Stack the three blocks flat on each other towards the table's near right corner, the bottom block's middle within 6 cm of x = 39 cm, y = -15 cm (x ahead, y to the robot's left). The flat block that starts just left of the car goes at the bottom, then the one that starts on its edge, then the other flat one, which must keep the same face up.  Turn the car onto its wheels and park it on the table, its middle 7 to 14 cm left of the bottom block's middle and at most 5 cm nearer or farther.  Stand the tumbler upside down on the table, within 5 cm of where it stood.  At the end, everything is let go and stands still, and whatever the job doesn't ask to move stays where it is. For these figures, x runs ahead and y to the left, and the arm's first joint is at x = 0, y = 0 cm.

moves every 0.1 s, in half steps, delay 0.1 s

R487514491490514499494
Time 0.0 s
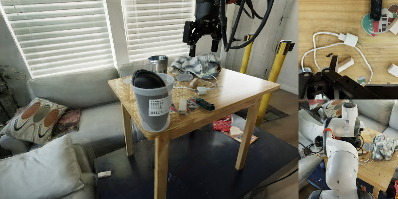C528 R546533382501600503409502458088e642459308

R474530483480526498494
R461544474472538497489
R453548473468542497493
R447546474465546496489
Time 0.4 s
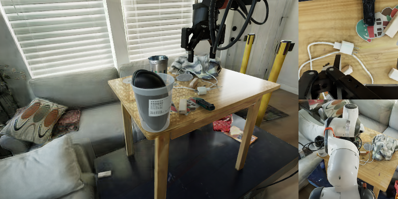C528 R543539378500600493404498472075e639459312

R447542474465546496494
R447538474463546496490
R447536474463546496494
R449538473463546496489
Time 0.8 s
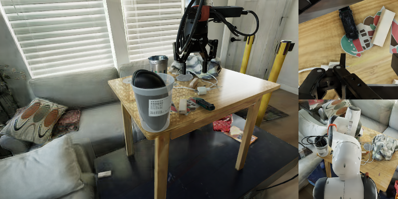C528 R537547374498597476400496494063e633460319

R451536475467544496493
R460526482474534497500
R468522485482526498500
R475518489488518499500
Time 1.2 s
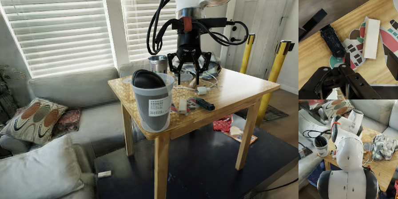C528 R532554370495593463401499512056e629461324

R477516490492514501500
R479514492494512501500
R481516492496512500500
R483516492496510500500
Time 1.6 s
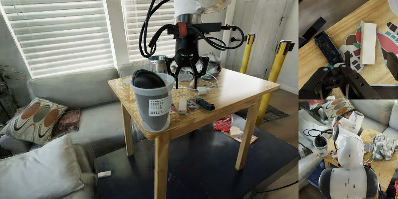C528 R530556369494592460401500516056e627462326

R483516490496510502500
R485518490496510502500
R487514491498508502500
R489510493498508500500
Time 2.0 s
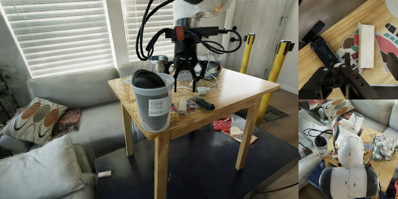C528 R529559367493591459402501518056e626462327

R489504495500506502500
R490502497
R490500497
R492500497
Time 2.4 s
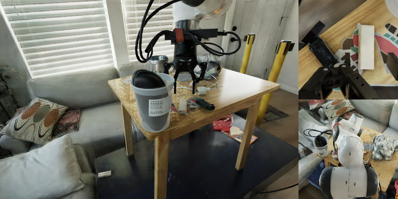C528 R528559367492591459402501519056e626462327

R494500497
hold
hold
hold
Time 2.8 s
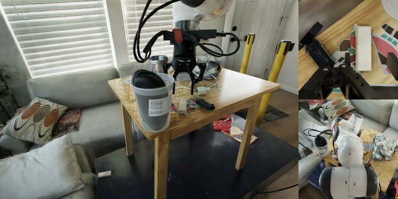C528 R527559367491591459402500521056e626462327

hold
hold
hold
hold
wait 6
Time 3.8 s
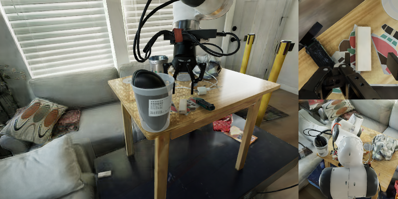C528 R528559367491591459402500521056e626462326

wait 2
R499518490
R500534480
R499544474
R497546472
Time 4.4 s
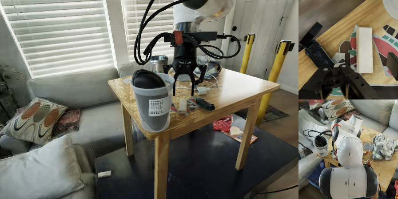C528 R528562365491591459402500521056e626462326

R498534480
R497522488
R497512494498500500480
R496506498498500500480
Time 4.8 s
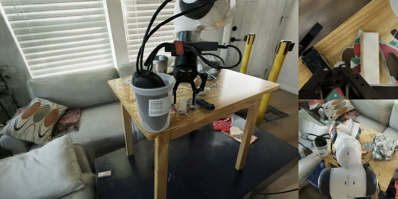C528 R528567362491591459402500522053e626462326

R494502501500498500484
R494502501500498500493
R494502501
R494502501
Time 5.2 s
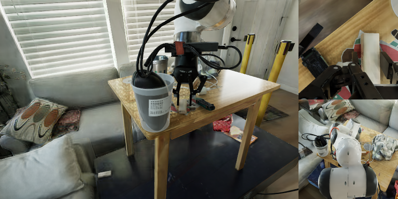C528 R528567362491591459402500521036e626462326

R494502501
R494502503
R496502502
R496502504
R496502504
R496502504500500500479
R496502504500500500479
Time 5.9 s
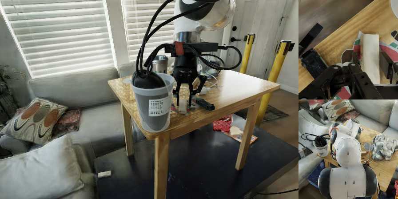C528 R528567362491591459402500521034e626462326

R498500504500500500482
R498500502500500500490
R500500502500500500490
R500500502500500500490
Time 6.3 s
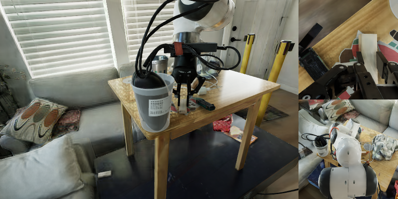C528 R527567362491591459402500521024e626462326

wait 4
R506460503
R511420505500498500490
R547398523500492500490
R583386537500488498490
R606414547500486498490
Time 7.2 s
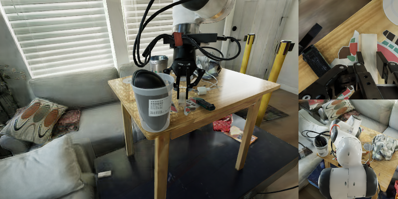C528 R529557366492591459402499519024e627462325

R612446548500484498490
R609474544500484498490
R587490527498486498490
R585496525498486498490
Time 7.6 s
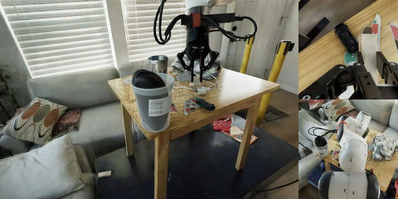C528 R543551375494591459401499513024e632461323

R591498524498486498490
R600496529500484498490
R589494521500486498490
R591494518500486498490
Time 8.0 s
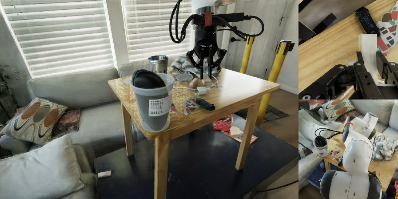C528 R553551382497591458400500507024e633461324

R593492520500486498490
R601494523498484500490
R588492517498488500490
R589494519498488500490
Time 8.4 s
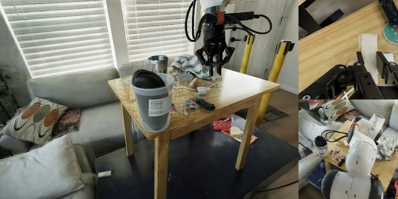C528 R564551388500591458400500501024e635460324

R593494520498486500490
R599492523500484498490
R584492515498488498490
R584490517498488500490
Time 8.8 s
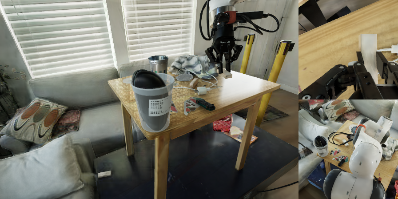C528 R573552393502591458400500496024e636460325

R587490519498486500490
R595490526498484500490
R581488519498486500490
R581488521498486500490
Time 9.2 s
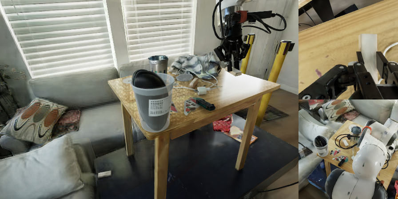C528 R586552399504591459401500489024e637460326

R583486525498486498490
R590486530498484498490
R575486524498488498490
R573500526498488500490
